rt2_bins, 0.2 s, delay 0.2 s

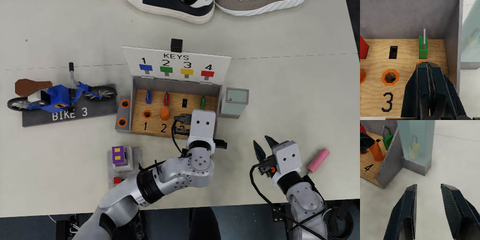R 278 -241 93, 85 34 -41, 36 -93 -1, 26. L 345 -106 80, 82 -12 -55, -15 -99 0, 0. Camera 133 -46 835, 27 -1 -96, -3 -100 0

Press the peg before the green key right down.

0 128 128 128 128 128 128 171 130 126 134 127 126 127 190
